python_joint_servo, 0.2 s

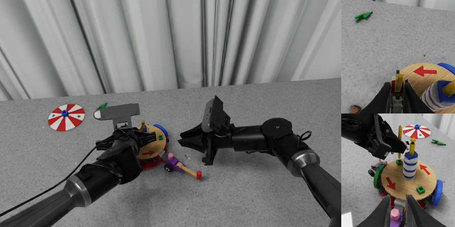R joints 3 90 -64 73 61 -104, 357 -103 148, 31 85 -43, 94 -35 0, 15. L joints -48 104 -88 51 53 -78, 412 47 117, 77 7 -64, 9 -100 1, 11. Camera 2 -30 654, 66 -7 -75, -10 -99 0
right.servo_j([0.047, 1.563, -1.122, 1.278, 1.064, -1.816])
right.gripper.move(0.015)
left.servo_j([-0.846, 1.817, -1.540, 0.890, 0.931, -1.362])
left.gripper.move(0.011)

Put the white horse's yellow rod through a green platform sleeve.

left.servo_j([-0.847, 1.823, -1.535, 0.892, 0.925, -1.368])
left.gripper.move(0.000)
